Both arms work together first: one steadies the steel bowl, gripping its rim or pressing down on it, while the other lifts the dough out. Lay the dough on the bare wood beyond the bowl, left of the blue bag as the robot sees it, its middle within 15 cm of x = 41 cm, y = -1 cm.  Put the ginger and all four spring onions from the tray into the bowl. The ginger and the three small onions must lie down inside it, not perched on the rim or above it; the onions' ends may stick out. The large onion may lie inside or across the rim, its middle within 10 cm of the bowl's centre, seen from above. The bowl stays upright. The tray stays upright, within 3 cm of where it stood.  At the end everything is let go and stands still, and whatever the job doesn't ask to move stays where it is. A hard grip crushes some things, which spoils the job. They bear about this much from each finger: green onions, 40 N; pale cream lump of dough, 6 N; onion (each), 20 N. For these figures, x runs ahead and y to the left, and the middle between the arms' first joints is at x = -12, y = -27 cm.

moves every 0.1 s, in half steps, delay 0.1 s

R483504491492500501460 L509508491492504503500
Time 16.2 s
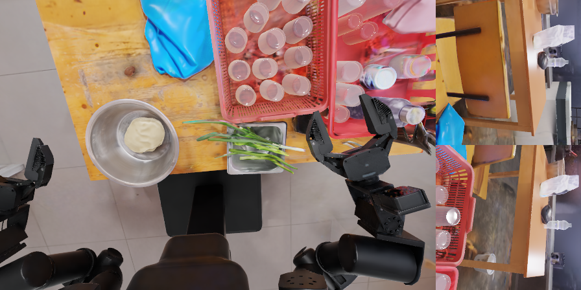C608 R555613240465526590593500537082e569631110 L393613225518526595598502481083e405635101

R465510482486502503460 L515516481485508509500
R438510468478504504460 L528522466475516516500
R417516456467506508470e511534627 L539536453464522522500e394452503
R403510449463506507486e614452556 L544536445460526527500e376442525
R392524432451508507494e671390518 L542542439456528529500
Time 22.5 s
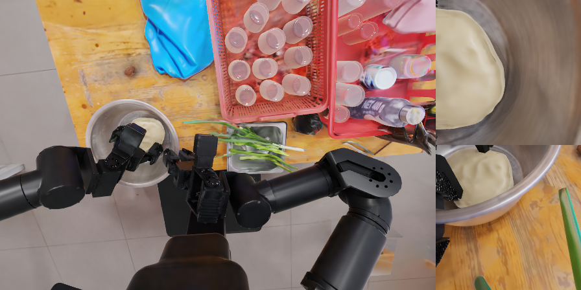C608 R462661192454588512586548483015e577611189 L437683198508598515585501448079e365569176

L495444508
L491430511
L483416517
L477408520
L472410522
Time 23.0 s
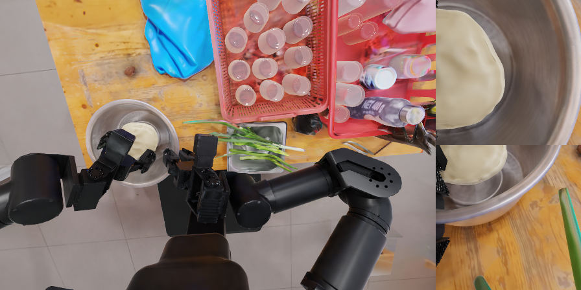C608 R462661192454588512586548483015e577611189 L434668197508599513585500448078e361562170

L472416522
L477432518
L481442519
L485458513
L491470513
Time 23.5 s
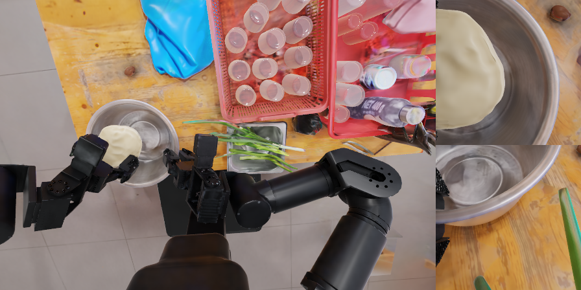C608 R462661192454588512586548483015e577611189 L428651200508599514585500447078e357555161

L495484508
L497492508
L498496506
L500496506
L500496506
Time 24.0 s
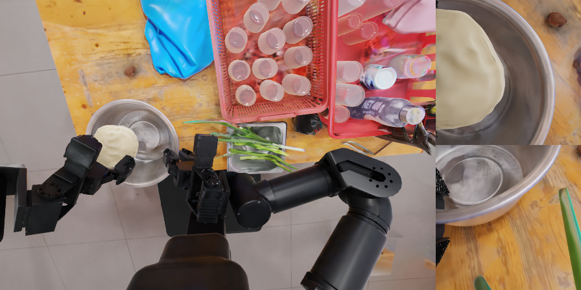C608 R462661192454588512586548483015e577611189 L427648201508599515585501448078e357554160

L500496504
L500498504
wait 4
R500502500500500500521 L493500516
R500500500500500500521 L486500533
R510480497500500502518 L472498562
R516456497502500502508 L462498578
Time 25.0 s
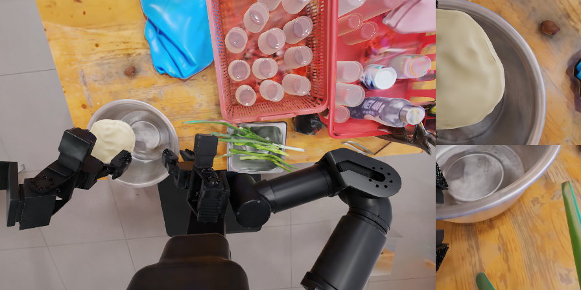C608 R464662191455589511587547483030e578610189 L425648206509599515585501448078e358553161

R526430498504496502500 L451498605
R530410498506490502500 L444500618
R538390507516468501500 L439498628
R541378511524450500500 L439498628
R558394524530446500500 L439498628
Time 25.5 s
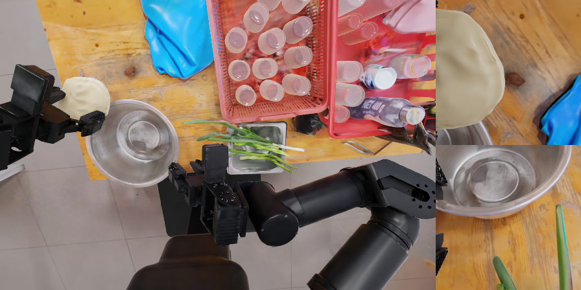C608 R473644188455589506589545499035e587598188 L412647234509598515585500448078e365551172

R571418523530446498500 L439500626
R595454525528448496500 L448520611
R607476524526446498500 L453540595
R619492520525446494500 L468576558
R619494520525446494500 L478598531
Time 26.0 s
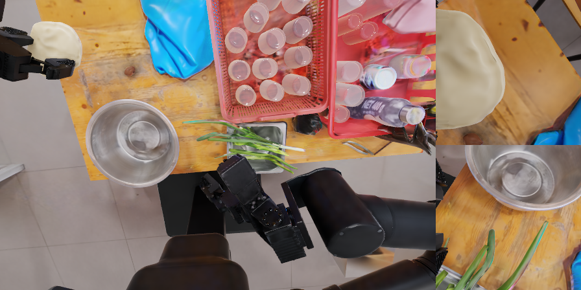C608 R497631190455589502577537553035e604575175 L399651263509598516585501448078e377554187

R619494518525446494500 L492608503
R619494518525448494500 L496602496
R611494514523452494500 L496588494
R610494508521450491500 L496574494
R608494502519452491500e516438361 L496556496
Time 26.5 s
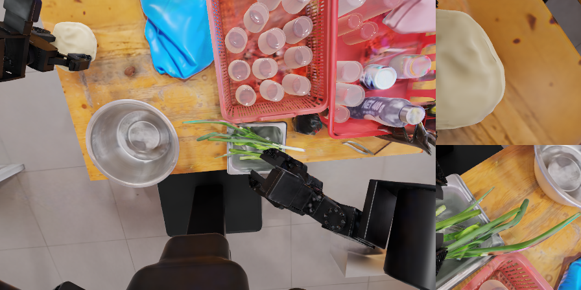C608 R522631194457590501548522585035e611565157 L398674266509598516585501448078e382566192

R610492498519450489500e507432344 L498544498
R597492491515454489500e498438361 L498532500
R580494478509458489500e492446387 L498528498
R550500471501474490500e491466433 L498516496
R514504479496492496500 L498508496
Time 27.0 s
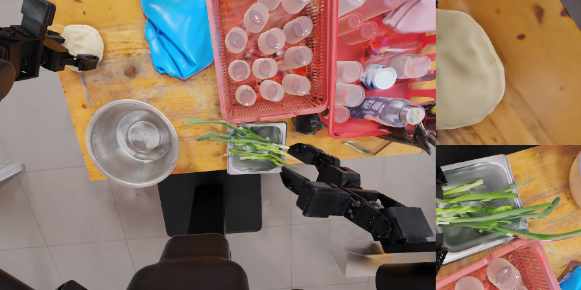C608 R540630196461592501525509596035e612555135 L397683266508598515586501448078e383571193

R498502494
hold
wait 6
L502500500500500500514
L502500500500500500505
L500478500
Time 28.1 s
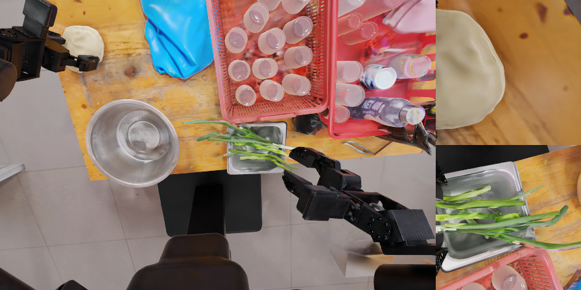C608 R540630194462593499523510597035e612554133 L397684265508599515585501448079e383571193

L500456500
L508422503
L520400503
L544386501502502500500
L559386492500504500500
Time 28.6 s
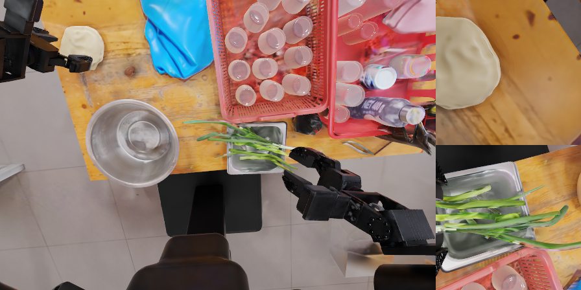C608 R540630194462593499523510597035e612554133 L400668265508599515585501448082e382562191

L568426473500530498500
L567464461502554498500
L560494444500556500500
L556504444500550502500
L548506451498542502500
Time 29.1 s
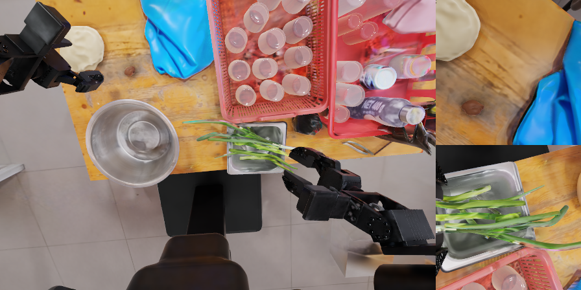C608 R540630194462593499523510597035e612554133 L417655256513598512562501422082e380552188

L539506461498534500500
L524504474500524500500
L517504479500516500500
L505502490500506500500
L500500496
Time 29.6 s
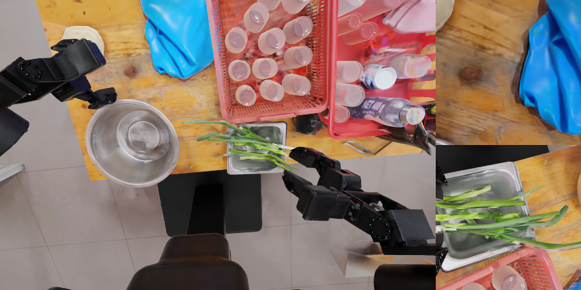C608 R540630194462593499523510597035e612554133 L425656248515599508541501409082e379550187

hold
hold
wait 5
R500514506494502502500 L506518500495494508464
R497530510488502503500 L514534501491488513464
R495552516482506505500 L528560502489486519468
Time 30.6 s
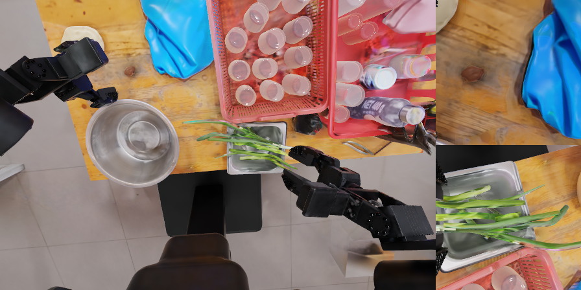C608 R540631195462592498522511597035e612554134 L424657248513599507544501410079e380550188

R495564520475508506500 L528576506488482525483
R497562518475506506500 L524582500491490513495
R497554514478506504500 L516580499
R497540510484506503500 L500566500
R499528508490504503500 L502552498
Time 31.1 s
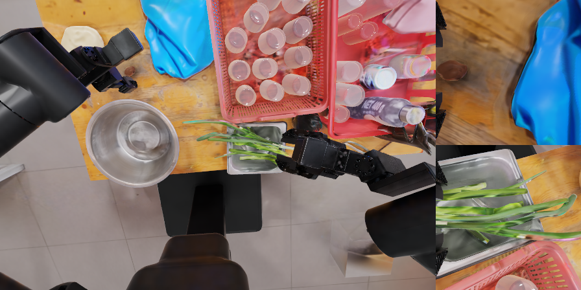C608 R538645199457588483526530592035e613563151 L429676249499600500553500415047e396561200

R502514504 L502538500
R500506500 L502530500
L500516502
L502506502
hold
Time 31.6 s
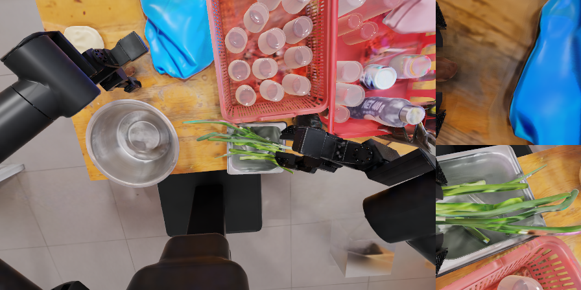C608 R538648200456588481526533591035e612565153 L429683248499600500553500415047e398566200

hold
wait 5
R492514495500500500495 L500500500500500500460
R484530493500500500495 L500500500500500500460
R479540488 L500500500500500500463
R479542486 L500500500500500500481
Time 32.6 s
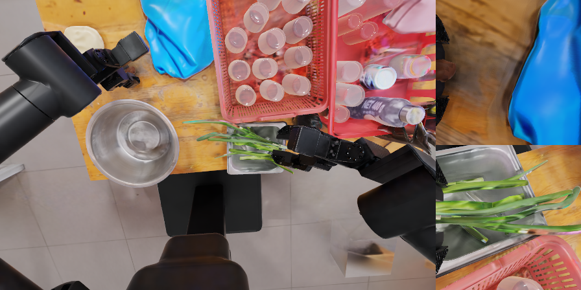C608 R537651200456588481527533590032e612566154 L429683249499600500552500415020e398566201

R483534489 L500500500500500500481
R487524491 L500498500500500500481
R490518495 L500484500
R492518495 L500468500
R496510498 L500440502
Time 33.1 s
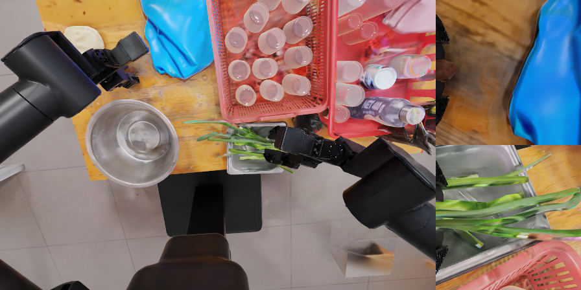C608 R533659198455587481526533590031e611570157 L429682249499600500552501415020e398565200

L500420502
L502404504
L502398502
L502406500
L500416498
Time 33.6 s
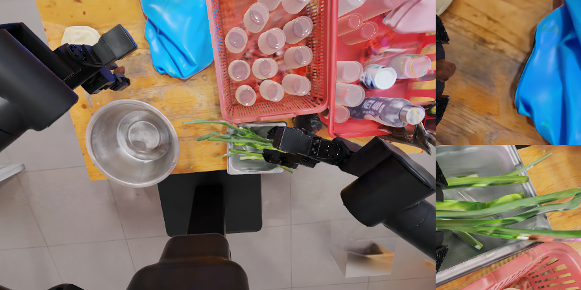C608 R532660197455587480526534590031e611571158 L430661249499600500552500415020e395553198

L501436486
L502448478
L502466478
L501476484
L501488488
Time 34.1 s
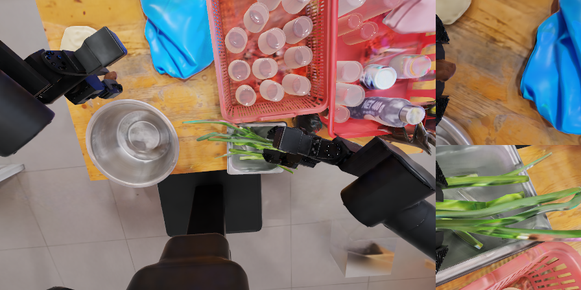C608 R532660197455587480526534590031e611571158 L430648245499600500552501415020e393545194

L500494496
hold
hold
R500500500500500500469 L502498478502498498490
R500500500500500500469 L501498456
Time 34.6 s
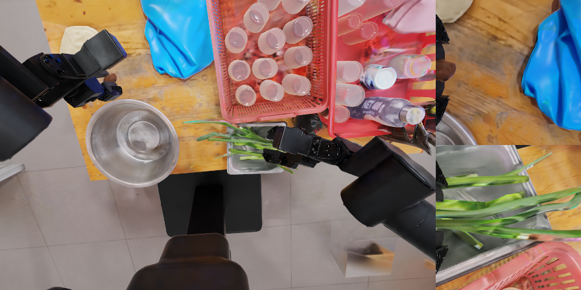C608 R532660197455587480526534590031e611571158 L430647244499600500552501415020e392544194

R500500500500500500479 L504496420502500494490
R500500500500500498485 L507494396505502490490
R500484500500500498486 L509492376505500488490
R500468500500500500486 L509492370505500488490
R498446502 L506522380505500488490
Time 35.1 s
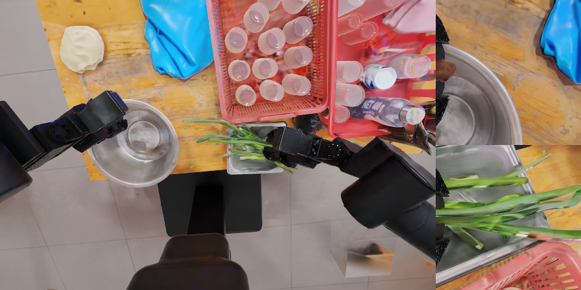C608 R533659197456588480527534590014e611571158 L431647223504600505553502415020e377544183

R500436502 L505552394505500490490
R500446502 L503588430e473544484
R500460502 L500610466e497550516
R500480500 L495608484
R500492500 L497598486
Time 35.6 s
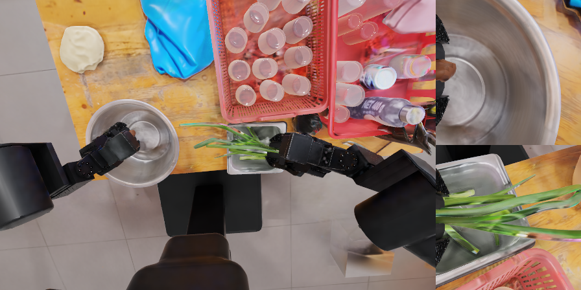C608 R532646198456587481527534590014e612567156 L432664204511599510553502415020e366554175

L499576490
L499560490
L498544494
L498534496
L500520496
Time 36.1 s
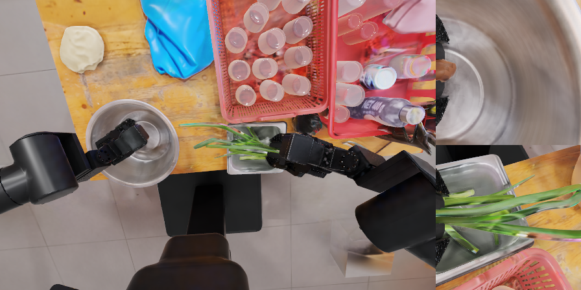C608 R532646198456587481527534590014e612567156 L432680203511599509553502415020e368563179

L500508496
hold
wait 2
L498500498500500500514
L500500498500500500514
R480500503 L500480498500500500512
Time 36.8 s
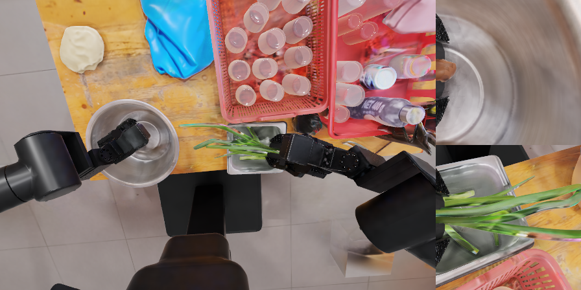C608 R532645198456587480527534590014e611568158 L432682203510599508553502415025e368563180

R460500505 L500458500500500500505
R423500513 L500420504
R399498517504498500490 L502392506
R376496519504496500490 L497372508
R368496523504496500490 L492366505
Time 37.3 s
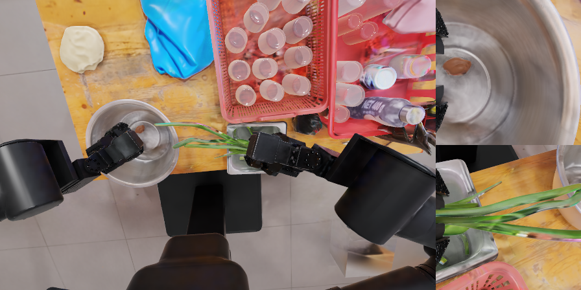C608 R515646199456588480526533591014e604577175 L432665201510599507553500415032e365556173

R362496524 L461380491507506488500
R366500523502498500490 L432398475512512479500
R364502523 L404430463516514473500
R364502519502498498490 L395454459520516469500
R366504519e381476568 L376462445518516467500e520698181
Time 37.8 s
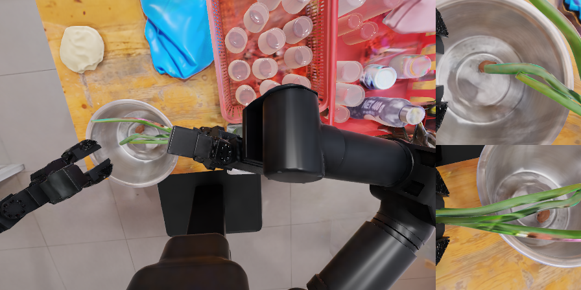C608 R482644203456588481524532592014e580584201 L421642196523597509546498411032e352557146

R366502519e378476554 L347454423521518463500e572674158
R378504520504500498490 L317454397518520465500e605642173
R388504518 L281466368514522477500e620600216
R427528515 L281488358507518490500e609556289
R459552511502500500490 L317502371502514496500e579522367
